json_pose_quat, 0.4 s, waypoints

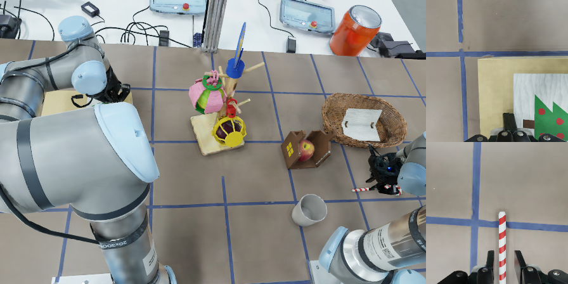R 353 -516 51, 0 0 -100, 100 7 0, 25. L 624 349 116, 0 -21 -98, -2 98 -21, 0. Camera 1 199 954, 49 -16 -86, -8 -99 14
{"right": {"position": [0.353, -0.516, 0.051], "rotation": [0.001, -0.684, -0.730, -0.001], "gripper": 0.025}, "left": {"position": [0.624, 0.349, 0.116], "rotation": [0.001, -0.012, 0.994, -0.106], "gripper": 0.000}}

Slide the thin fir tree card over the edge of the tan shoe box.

{"right": {"position": [0.353, -0.517, 0.051], "gripper": 0.026}, "left": {"position": [0.623, 0.379, 0.117], "rotation": [0.000, -0.014, 0.994, -0.104]}}
